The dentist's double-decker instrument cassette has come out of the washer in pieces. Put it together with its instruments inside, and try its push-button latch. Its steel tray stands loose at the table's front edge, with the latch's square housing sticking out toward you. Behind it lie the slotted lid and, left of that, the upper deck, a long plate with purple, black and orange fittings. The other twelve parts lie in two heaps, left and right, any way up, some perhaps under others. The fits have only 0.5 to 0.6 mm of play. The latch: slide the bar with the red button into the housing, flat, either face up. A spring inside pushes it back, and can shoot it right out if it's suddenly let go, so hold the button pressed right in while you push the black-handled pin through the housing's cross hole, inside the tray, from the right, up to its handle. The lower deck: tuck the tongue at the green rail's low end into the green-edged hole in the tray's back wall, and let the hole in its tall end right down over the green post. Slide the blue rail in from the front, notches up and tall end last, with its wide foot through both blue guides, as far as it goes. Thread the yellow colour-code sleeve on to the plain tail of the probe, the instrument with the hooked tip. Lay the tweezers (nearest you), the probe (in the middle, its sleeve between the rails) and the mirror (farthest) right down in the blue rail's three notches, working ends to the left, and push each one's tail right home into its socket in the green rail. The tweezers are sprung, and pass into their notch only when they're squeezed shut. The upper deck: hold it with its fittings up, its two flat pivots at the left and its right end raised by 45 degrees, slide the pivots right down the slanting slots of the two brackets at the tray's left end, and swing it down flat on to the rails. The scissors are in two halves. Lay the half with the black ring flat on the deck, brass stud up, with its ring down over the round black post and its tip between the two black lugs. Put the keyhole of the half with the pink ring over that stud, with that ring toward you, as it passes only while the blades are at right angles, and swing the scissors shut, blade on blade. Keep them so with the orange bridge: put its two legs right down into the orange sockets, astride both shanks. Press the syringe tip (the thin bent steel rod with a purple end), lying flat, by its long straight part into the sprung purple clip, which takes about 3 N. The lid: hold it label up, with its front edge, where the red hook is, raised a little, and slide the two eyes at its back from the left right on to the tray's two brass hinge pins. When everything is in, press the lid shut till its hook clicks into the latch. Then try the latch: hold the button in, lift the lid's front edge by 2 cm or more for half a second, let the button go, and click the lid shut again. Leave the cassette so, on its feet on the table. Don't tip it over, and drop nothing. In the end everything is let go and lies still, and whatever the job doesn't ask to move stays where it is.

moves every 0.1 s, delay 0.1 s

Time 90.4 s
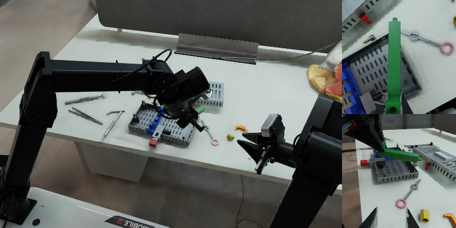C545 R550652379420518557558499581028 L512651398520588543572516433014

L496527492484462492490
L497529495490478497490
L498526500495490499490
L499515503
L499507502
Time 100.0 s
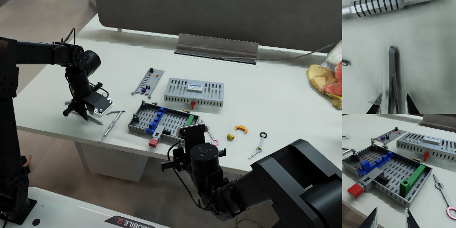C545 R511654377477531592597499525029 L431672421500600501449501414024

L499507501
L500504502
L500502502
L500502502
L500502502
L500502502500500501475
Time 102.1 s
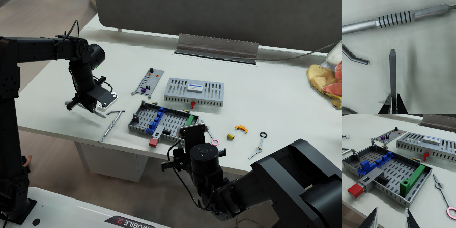C545 R511654377477531592597499525029 L437665421501600502449502414005

L565485481498492501496
L564487482498490501496
L563489484499490501496
L563491483499490501496
L562494483499490502496
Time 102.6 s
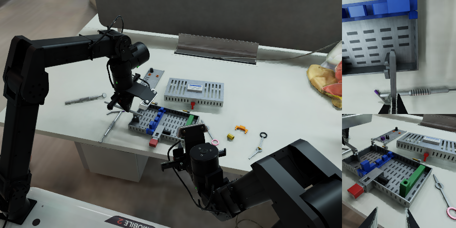C545 R511654377477531592597499525029 L469660415501600502457502410005

L561495483499490502496
L553502484499492502496
L544509486499494502496
L522514491499496502496
L505515495
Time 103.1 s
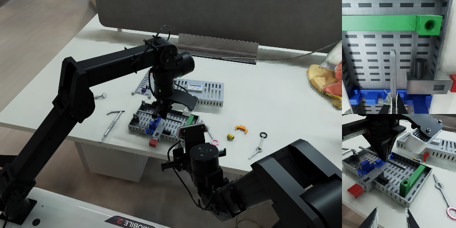C545 R511654377477531592597499525029 L497664410500600501465501406005

L498505499
L498496502
L498492501
L498492500
L498491500
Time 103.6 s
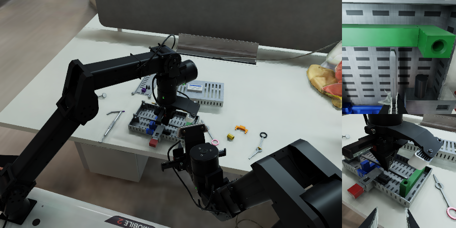C545 R511654377477531592597499525029 L498669409498600500467500406005

L498491500
L498492500
L499494500
L499497500
hold
hold
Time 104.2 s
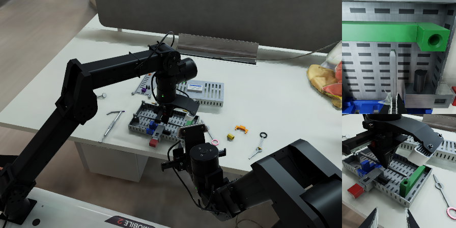C545 R511654377477531592597499525029 L497667409499600501467500406005

hold
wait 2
L501500499501501499496
L501500499503501498496
L503500500504501497496
L505500500504501497496
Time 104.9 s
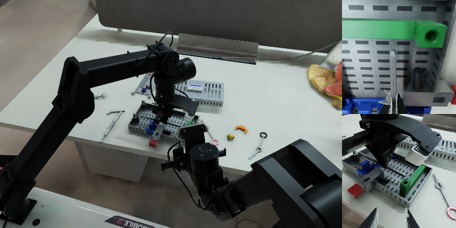C545 R511654377477531592597499525029 L497666409500600503467502406005

L504501500502501498495
L502501500
hold
hold
hold
